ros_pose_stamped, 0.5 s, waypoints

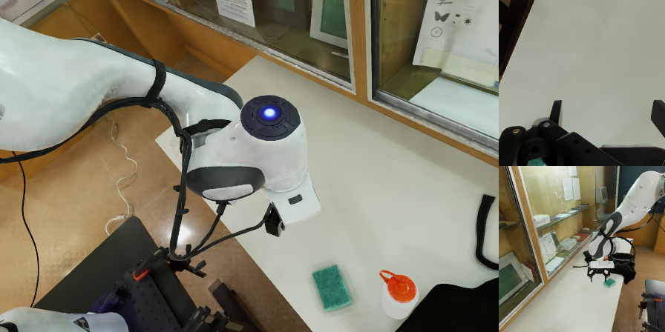R 496 -101 135, -4 20 -98, 93 36 4, 88. Camera 388 -391 714, 18 61 -78, 70 -63 -33
pose: {position: {x: 0.4961, y: -0.1011, z: 0.1354}, orientation: {x: -0.561, y: -0.821, z: -0.071, w: 0.073}}
gripper: {position: 0.0877}

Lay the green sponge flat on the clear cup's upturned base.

pose: {position: {x: 0.4436, y: -0.2322, z: 0.1088}, orientation: {x: -0.853, y: -0.522, z: 0.000, w: 0.006}}
gripper: {position: 0.0876}
